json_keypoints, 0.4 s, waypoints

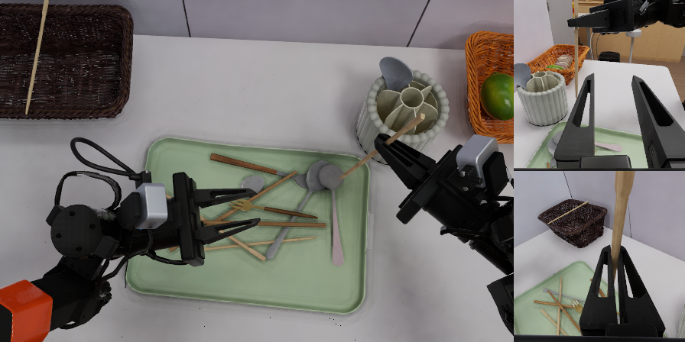R 338 -114 284, 65 76 -1, 74 -64 -20, 5. L 254 44 268, 19 -97 15, -98 -19 0, 30. Camera 71 27 925, 33 2 -94, 5 -100 0
{"right": {"points": [259.6, -204.6, 285.2, 328.6, -105.6, 286.3, 347.0, -121.4, 281.3]}, "left": {"points": [231.1, 160.8, 250.2, 229.7, 39.6, 268.0, 278.5, 49.2, 268.1]}}

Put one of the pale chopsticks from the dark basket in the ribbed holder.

{"right": {"points": [290.6, -231.7, 306.4, 397.0, -179.6, 285.3, 403.8, -198.3, 282.6]}, "left": {"points": [231.3, 161.8, 250.1, 230.1, 40.5, 267.8, 279.6, 50.5, 267.9]}}
